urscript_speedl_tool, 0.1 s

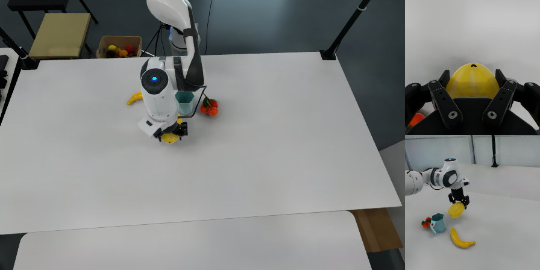R -109 789 362, 1 100 -1, -100 1 -7, 76. Camera 856, 2 90 43, 100 -2 0

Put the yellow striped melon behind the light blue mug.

speedl(in_tool([0.011, -0.044, 0.016, 0.00, 0.00, 0.00]), a=5)
rq_move(154)
